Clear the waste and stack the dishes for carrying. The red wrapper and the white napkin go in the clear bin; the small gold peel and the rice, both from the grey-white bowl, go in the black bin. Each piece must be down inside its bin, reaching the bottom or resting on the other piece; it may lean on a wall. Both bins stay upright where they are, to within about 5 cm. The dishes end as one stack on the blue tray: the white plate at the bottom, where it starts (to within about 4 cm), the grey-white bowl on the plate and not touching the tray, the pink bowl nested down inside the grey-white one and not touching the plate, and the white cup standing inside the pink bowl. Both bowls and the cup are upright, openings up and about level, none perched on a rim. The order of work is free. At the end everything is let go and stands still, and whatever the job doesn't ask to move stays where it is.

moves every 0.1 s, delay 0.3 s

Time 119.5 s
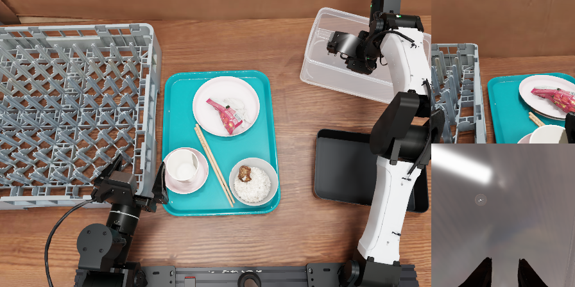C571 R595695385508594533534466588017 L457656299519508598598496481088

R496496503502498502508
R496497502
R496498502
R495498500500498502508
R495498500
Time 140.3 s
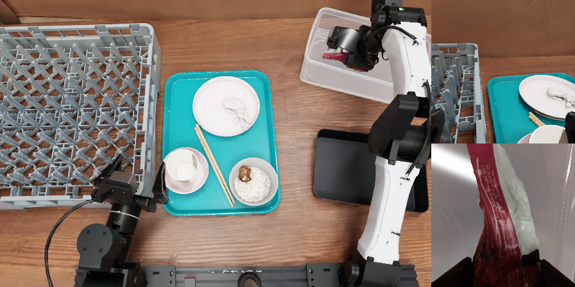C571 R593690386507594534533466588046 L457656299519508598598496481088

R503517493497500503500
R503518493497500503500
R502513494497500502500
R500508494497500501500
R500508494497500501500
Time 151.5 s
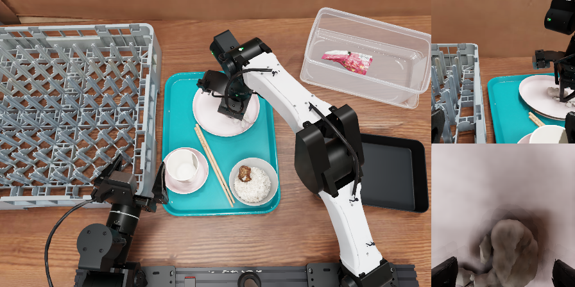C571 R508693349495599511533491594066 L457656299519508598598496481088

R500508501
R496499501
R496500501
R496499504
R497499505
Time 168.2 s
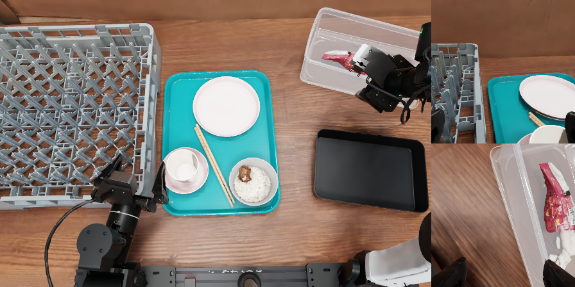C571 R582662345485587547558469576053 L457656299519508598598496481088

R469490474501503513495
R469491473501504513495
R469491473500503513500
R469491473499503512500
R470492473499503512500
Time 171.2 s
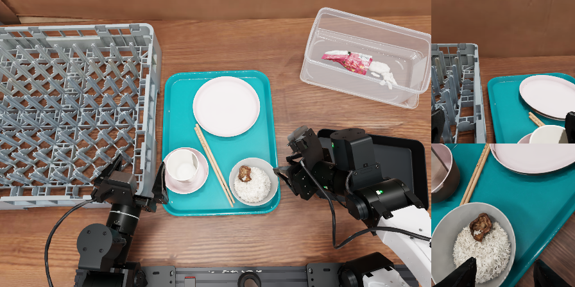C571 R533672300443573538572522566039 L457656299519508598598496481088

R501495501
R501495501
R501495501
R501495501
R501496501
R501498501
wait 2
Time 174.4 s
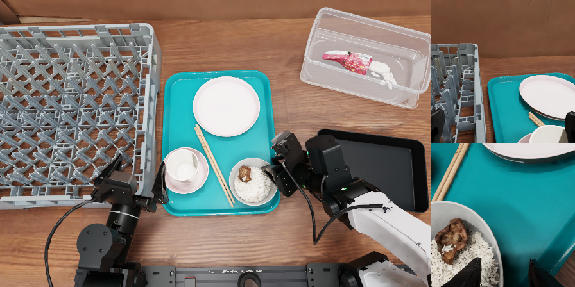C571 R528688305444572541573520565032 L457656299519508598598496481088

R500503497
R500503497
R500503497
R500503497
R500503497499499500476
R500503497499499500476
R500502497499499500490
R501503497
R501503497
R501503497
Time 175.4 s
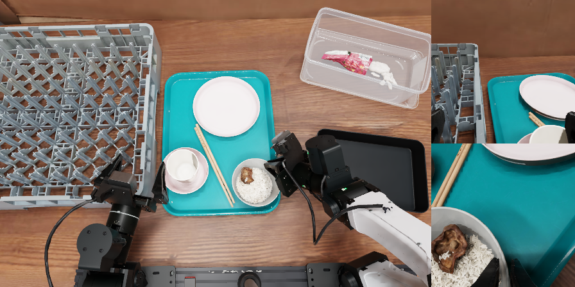C571 R527688305443571541573521566007 L457656299519508598598496481088

R500503497499499499493
R500503497499499499493
R501503498499500499494
R501503498
R501503498
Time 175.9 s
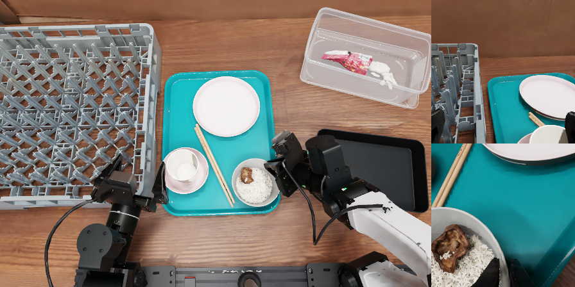C571 R527688305443571541573521566007 L457656299519508598598496481088

R500489502502500500494
R498475507504500501494
R498465507505500501494
R497456512507500502494
R496443515509500503495
R496436514509499503495
R495452512508499503495
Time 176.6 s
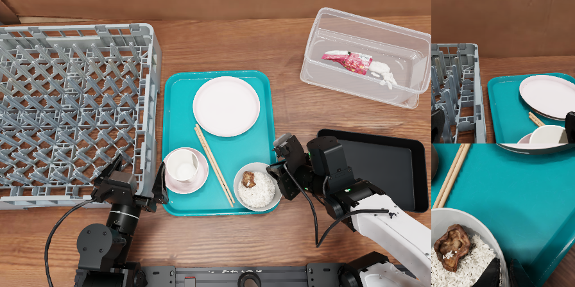C571 R529686302444574538573522565006 L457656299519508598598496481088

R495469512507499503495
R496487507504499502495
R497492505502499501495
R497495504
R497498504501499500495
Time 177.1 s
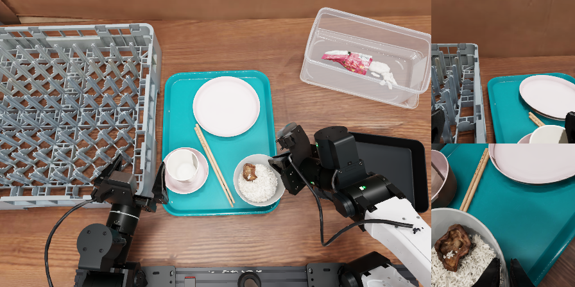C571 R528674304443572540573521565006 L457656299519508598598496481088

R497499503
R497497504
R498495504
R498495504
R498495504
R498495505
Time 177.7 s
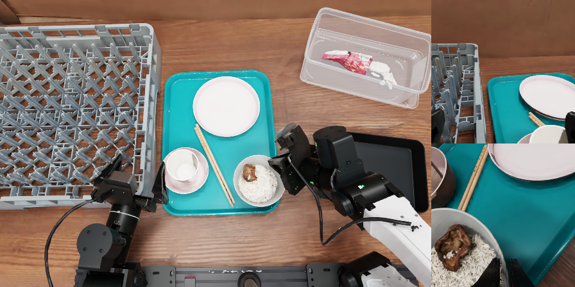C571 R528675304444573539573521565006 L457656299519508598598496481088

R498495505
R498495504
R498495504
R498495505
R498495504
R498495504
R498495504
R498495504
R507493506502501499495
R515492507502503497495
R524490508502504494495
R529484511504505493495
R531478516507505492495
R531475518509505492495
R532477517508505491495
R533478516507505491495
R534479516507505490495
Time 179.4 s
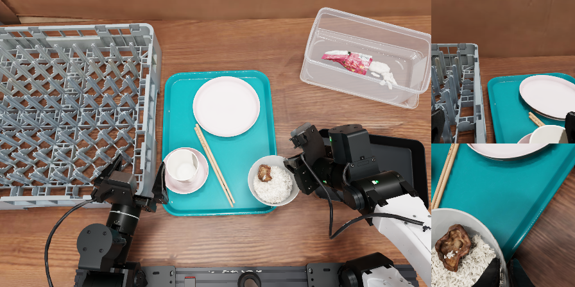C571 R539676304453579539579518559006 L457656299519508598598496481088

R535478515508505490495
R535479514507505490495
R536479514507505489495
R535479514507505489495
R536479514506505488495
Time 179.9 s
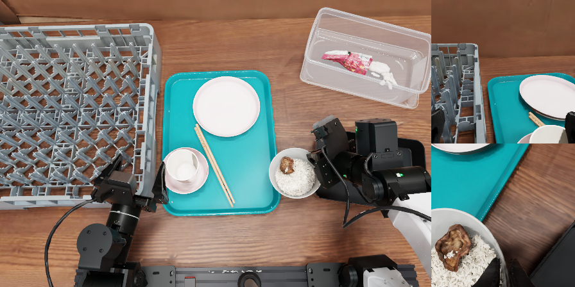C571 R552674307465583544585509551006 L457656299519508598598496481088

R537480512505505487495
R538481512504505486495
R539483510503504485495
R539485509502504484495
R540486507502503481495
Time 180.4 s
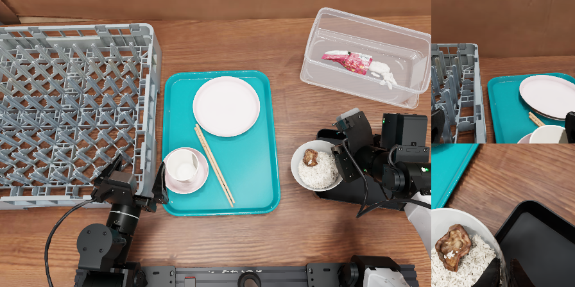C571 R566670310480585548590496544006 L457656299519508598598496481088

R541486506501503479495
R542486504500502477495
R543485504500502475495
R544485502499502473495
R545485500498502472495
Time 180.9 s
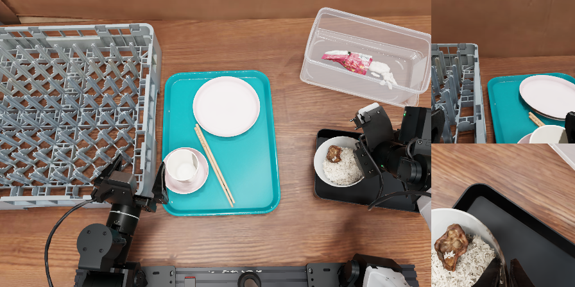C571 R579668311498587549589479540006 L457656299519508598598496481088

R545485500498501471495
R544485500498501470495
R539487500498501469495
R536491496496502469495
R531498492494502469495
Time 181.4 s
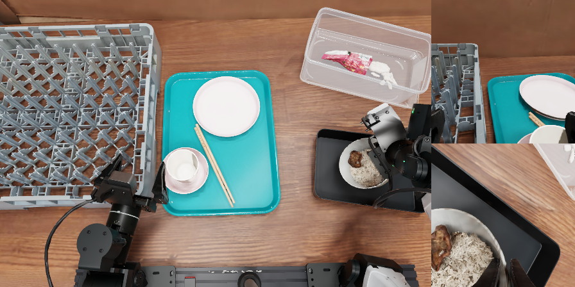C571 R592666311523585547580456541006 L457656299519508598598496481088

R524502491493502469495
R519502492493502469495
R516502492493503468495
R512501492493503468495
R509499491493504468495
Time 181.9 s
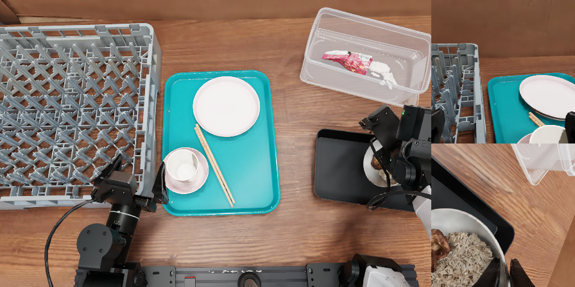C571 R602665312550573547560432542006 L457656299519508598598496481088

R506496492493505467495
R504493493495505467495
R504491493496506467495
R504488492497506468495
R506487492498506473495
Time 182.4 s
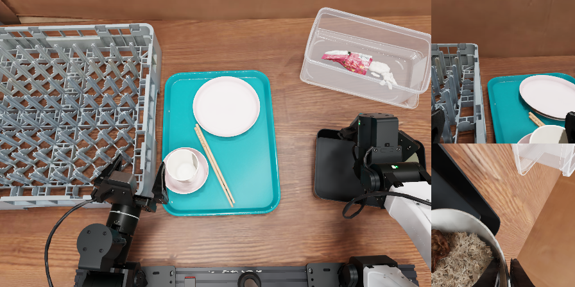C571 R601669313570556545534419548006 L457656299519508598598496481088

R506485492498505473495
R505485493498505471495
R507485492496504468495
R512485489494504467495
R512485485489505472495
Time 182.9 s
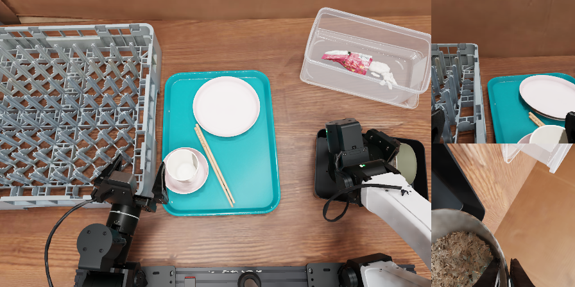C571 R600668313583534544511413549006 L457656299519508598598496481088

R510493481481506478495
R507496485484506485495
R505495490492505490495
R504496491495505493495
R504498491496504494495
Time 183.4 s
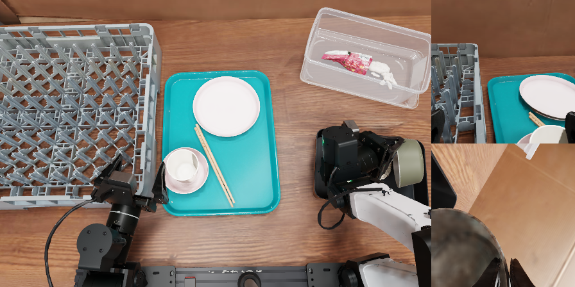C571 R601665313589512544488413547006 L457656299519508598598496481088

R503497492497504495495
R503497493497504495495
R503498493497504496495
R503496493499504496495
R503495494500504496495
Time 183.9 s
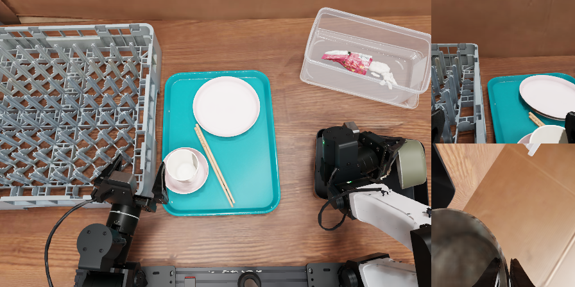C571 R602665313590510543485415551006 L457656299519508598598496481088

R503495495501504496495
R503495494500504496495
R503497493499504496495
R503497493498504496495
R503497493498504496495
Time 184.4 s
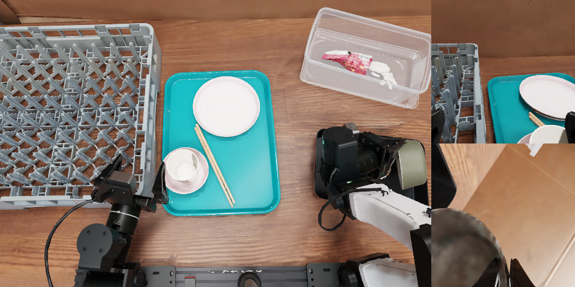C571 R602665313590510543485415551006 L457656299519508598598496481088

R503496494499504496495
R503495494500504496495
R503495494500504496495
R504489494501504502495 L501500498496499498500
R506483493501504509495 L502500497493498497500
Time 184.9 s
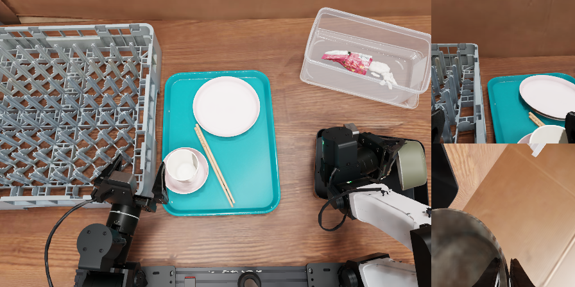C571 R602665313590511543485416552006 L457656299519508598598496481088

R504471500511504518495 L502496496491497495494
R500463509522504525495 L500490496492495494494
R496469510522504527495 L498491497492494494494
R492477508518504528495 L498493497491494494500
R488483509516504528495 L497493497491494493495
R485485510516504528495 L498493497491494493500
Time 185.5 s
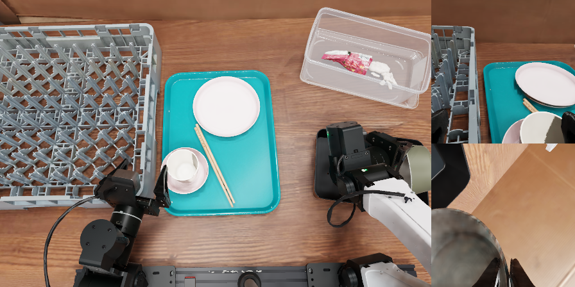C571 R603661309588527539498420560006 L459658297519519596598491482082

R482487510515504528495 L499492497491493493495
R480488510514504528495 L500493496491493493500
R478489511513504528495 L499493497491493493495
R476489511512504528495 L497493497491492493500
R473490513511504528495 L498492497491492493495
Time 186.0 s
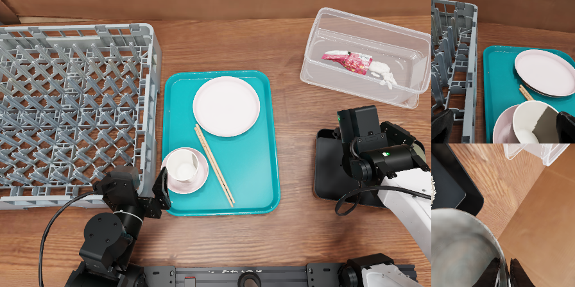C571 R597659311575553540528420553006 L460658295517533593598482489075

R471491514510503528495 L500492497491493493500
R469494517509503527495 L500492498491492493495
R467497517507503526495 L500493498491492493500
R467500518505503524495 L500494498491492494495
R466500519505503522495 L500493497492492494500
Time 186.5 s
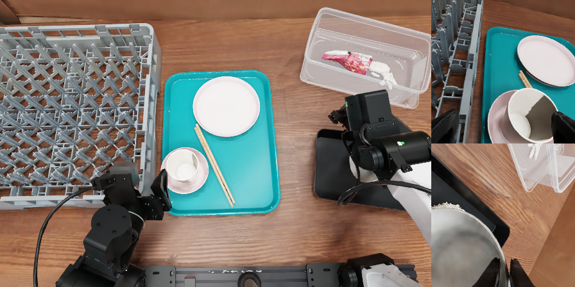C571 R587657314554572544556430546006 L461658292514546588597475498067

R466500520505502520495 L501493497492492494495
R465500521505502518495 L501492498492492493500
R465499522505502517495 L500493498491492493495
R465499523505502516495 L501493498491492494500
R465498523505502516495 L503494498491492494495
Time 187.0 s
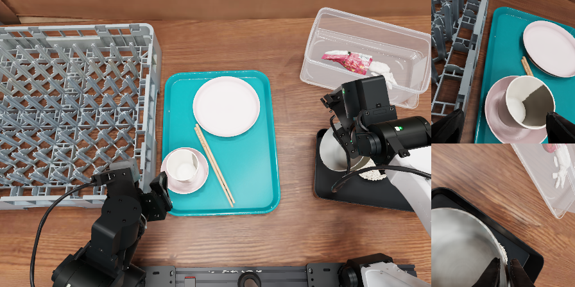C571 R575660320533583545574447542006 L462659290511558580595470509059

R465498522504502515495 L504494498492492494500
R465498522504502515495 L502494498492491494495
R465499523504502515495 L502493498492491495500
R466499523504502516495 L502493498492491495495
R465499522504502516495 L503494498492491496500
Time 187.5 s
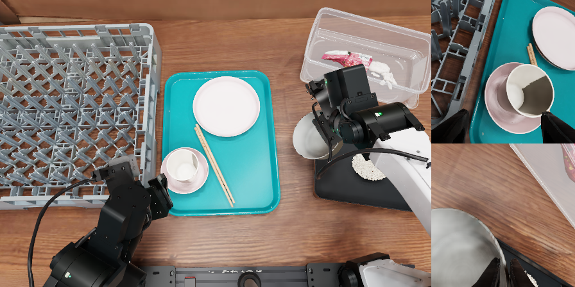C571 R563663327518586548583461540006 L463659288508570571592467521052

R465498522504501516495 L503494498492490496495
R464498521503501516495 L503494498492489496500
R464498521503501516495 L502494498493489497495
R464499521503501516495 L502494499493489497500
R464499521503501516495 L502495499493489497500
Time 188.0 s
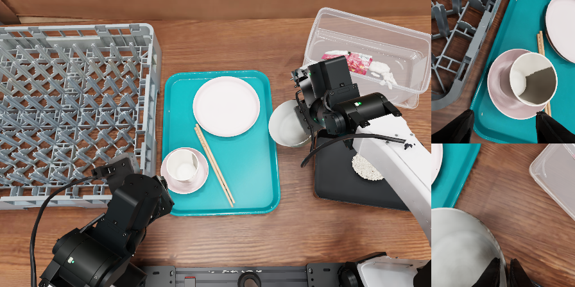C571 R551666335503586551589475538006 L464659286505579561588468534044

R464499521503501516495 L502496499493489497500
R464498521502501515495 L503498499493489497494
R463498521502501515495 L503499499493490497494
R463498521502501516495 L504501499492490497494
R464499521502501516495 L505502499492490497500
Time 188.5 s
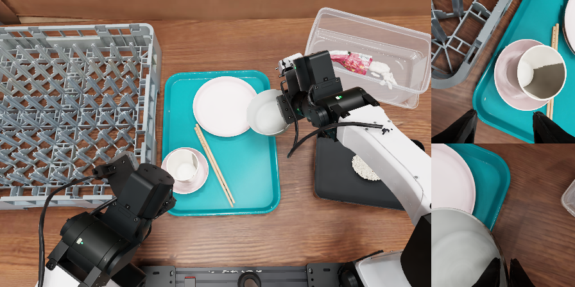C571 R538669343487584553592490537006 L465659284500586550583472548039

R462499520502501516495 L505505500492490496500
R459500521502500516495 L505509501492491496500
R459504519501500516495 L504513502493492497500
R461508518500499515495 L502516504494493497500
R473505511499500511495 L500511504497494498500
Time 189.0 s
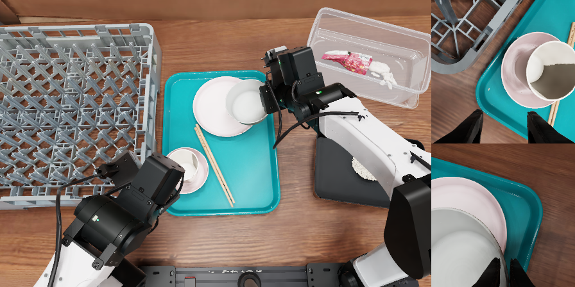C571 R527671350474579556593504536006 L465661283496591540577477559032

R480509505499500507495 L498513500497496499500
R485510503499500506495 L497515499497498500500
R488515500499500504495 L496516498496498500500
R491522496496500503495 L496514498496498501500
R493523494496500501495 L497512498497499501500
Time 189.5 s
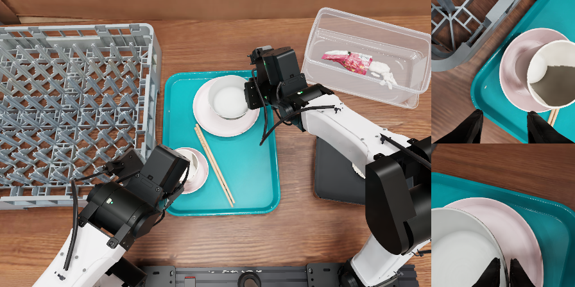C571 R515676355462573557591518537006 L467666285496594534573479565032

R494518494496500501495 L497510498
R497510496 L497506498
R500503499499501500495 L497503498499500501500
R502500501 L497502499
R503498502500501500495 L498500499500500501500
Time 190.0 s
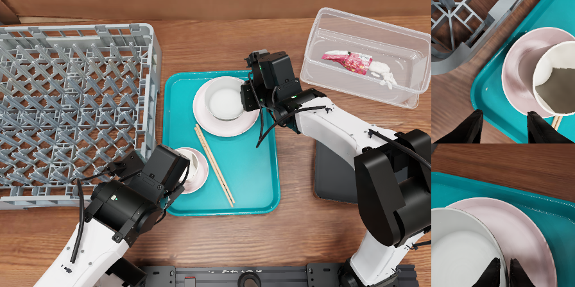C571 R513681356460572556590521537006 L467669285496594533572480567032

R505496503501502499495 L498499499
R504495503 L498499500
R503495503 L498499500
R503495503 L498499500
R503495503 L498499500
R503495502 L498499500
R502495502 L498499500
R502495503 L498498500
R502494503 L498498500
R502494503 L499498501
R502494503 L499498502
R501494503 L499498502
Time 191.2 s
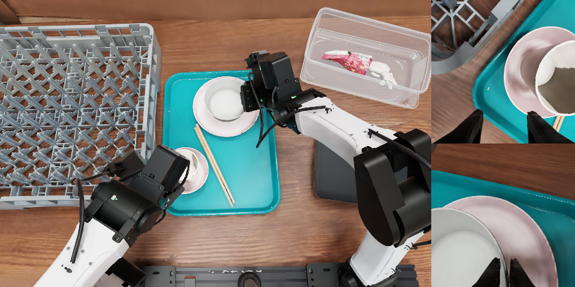C571 R513681355460573556590521537006 L467669285496595532572481567032

R502494503 L499498502
R501494503 L499498501
R501494503 L499498501
R501501502 L499505503502501500495
R502507502 L498513505502501500495
R502515501 L496525505
R504525497498501498495 L493536501497500502500
R505532494496501497495 L493539501496500502500
R505533494495501497495 L494537501496501502500
R505527495496501498495 L495531498496501502500
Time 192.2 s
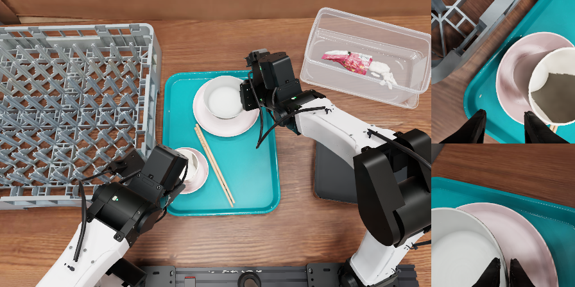C571 R513680357459570558590521538006 L467672288497593536572477566028

R504516498 L496525497496501501500
R503508499499501499495 L497522497496501501500
R502505500 L497521497496501500500
R502503501500501499495 L498520496496501500500
R502502501 L499518496497501500500
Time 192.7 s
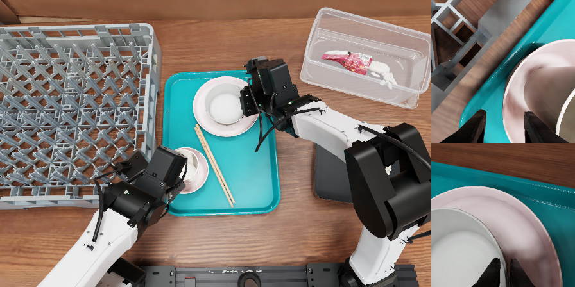C571 R513687355460573556590521537006 L465682290495594535572479567028

R502500502501501500495 L499517496497501500500
R501500502 L498514495497501500500
R502500502 L499509495
R502500501 L499505496498500500500
R502500501 L499505496
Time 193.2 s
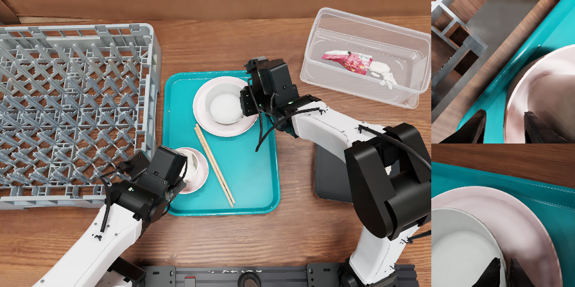C571 R513687355460573556590521537006 L465687291496594534572479566028

R502501501 L498505496
R502500502 L498505496
R502501501 L498505496
R502501501 L499505496
R502501501 L499505496
R502501501 L499505496
R502501501 L498505496
R502501501 L498505496
R502502500 L499505496
R502502500 L498505496
R502502500 L498505496
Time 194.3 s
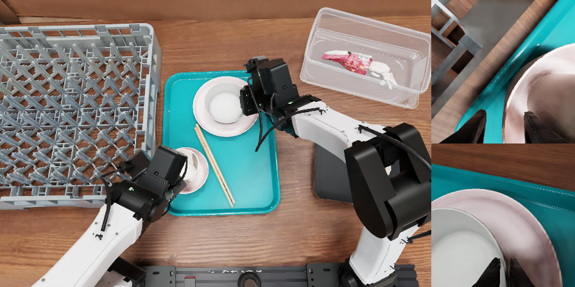C571 R513686356460572557590521537006 L465687291496594534572479566028

R502502500 L498505496
R502502500 L498507494
R502502500 L497509492497500501500
R501502500 L497508493
R501502499 L496507495
R501502499 L497504497
R501502499 L497501499500500502500
R501501500500500500537 L497501500500500502479
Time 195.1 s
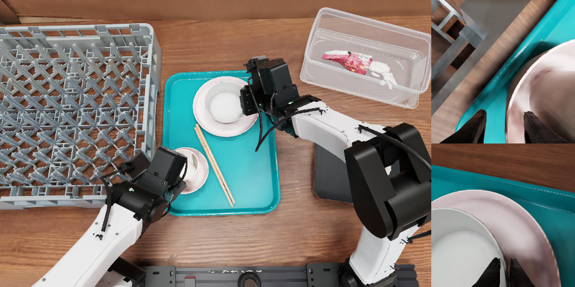C571 R513686356460572557591521537006 L466688291497594533572479566028

R501501500500500500537 L497501500500500502479
R501501499499500500523 L498501500500500501492
R500502499 L498501499
R500502499 L498501499
L498501499
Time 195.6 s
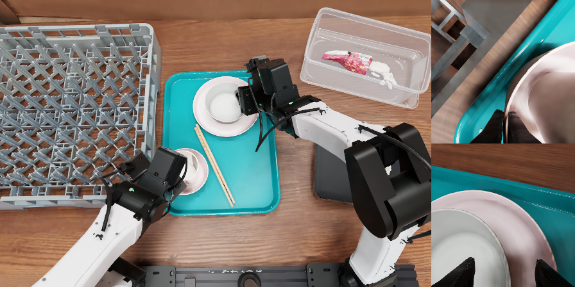C571 R513686356460572557591521537041 L466688291497594533572479566004

R500501499 L498501499500500501496
R500502499 L498501499
L498501499
L498501499
L498501499
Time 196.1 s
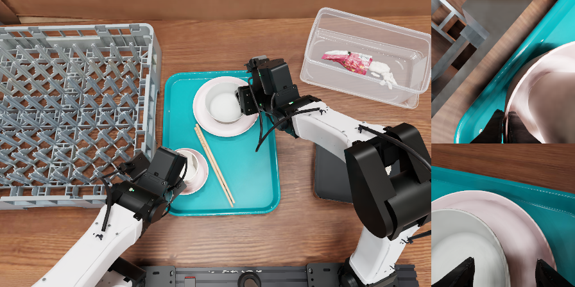C571 R514686356460572557591521537042 L466688291497594533572479566004

R499481502502500501500 L500487503502500500497
R498461506504500502500 L501473506505500499497
R501442509505499503500 L503460508506500499497
R504422513508499504500 L506451512507500497497
R502429515511499505500 L509459516508500496497
R507449500507498504500 L509458514507500496497
R514473483500496501500 L507454509505500497497
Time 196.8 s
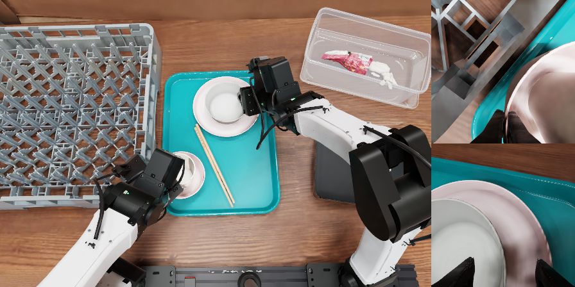C571 R516684355463576554592520535042 L464683288494595531573483566004

R518483477498496500500 L507452510506500497497
R517482482501496500500 L508471511505500497497
R513480486503496500500 L506493508501500498497
R513481488504496501500 L505500505
R515481489504497501500 L505498505
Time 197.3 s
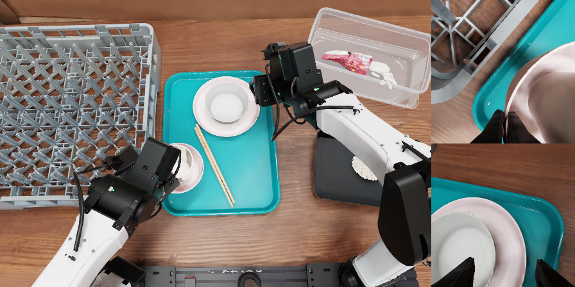C571 R523671353463574556592521533042 L464670289495594533573481566004

R518481487503496501500 L505495505
R520481485503496501500 L505495505502500498497
R520482485503496501500 L505495506502500498497
R516484485503495501500 L505495506502499498497
R512486487503495501500 L505495505502500498497
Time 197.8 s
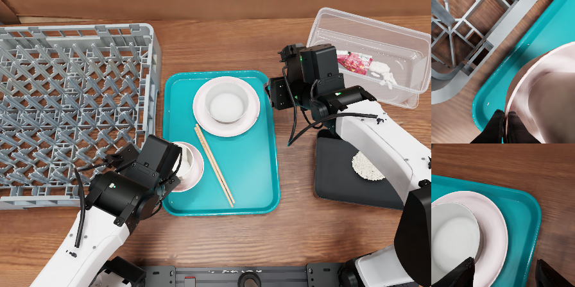C571 R532667350464574557592521532042 L464671289494595531573483566004

R505489489503495501500 L505494505502500498497
R503489491502495501500 L505494506502500498497
R503490491502495500500 L505494506502499498497
R504489491502495500500 L505494506502500498497
R504488492503496501500 L505494506502500497497
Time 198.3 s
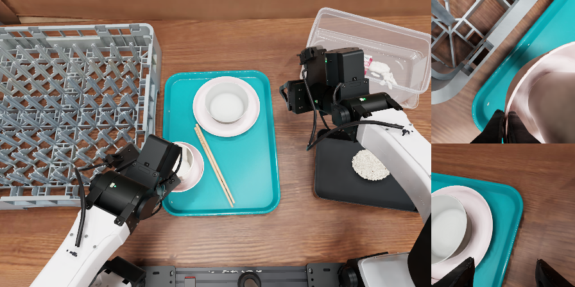C571 R540665346464573557592521532042 L464671289494595531573483566004

R503489492503496501500 L505494506503500497497
R503490491502496501500 L505494505503500497497
R502490492502496501500 L506494505502500497497
R499490493502496501500 L506494505502500498497
R497491494503496501500 L506494505502500498497
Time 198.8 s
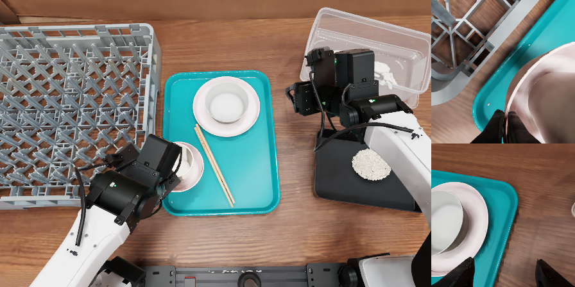C571 R543664345463574557592521533042 L464671289494595531573483566004

R496492494502496501500 L505494505502500497497
R496492495502496501500 L506494505502500497497
R496491496503496501500 L506494505502500497497
R496491496503496501500 L506494505502500497497
R496492496502497501500 L506494505502500497497
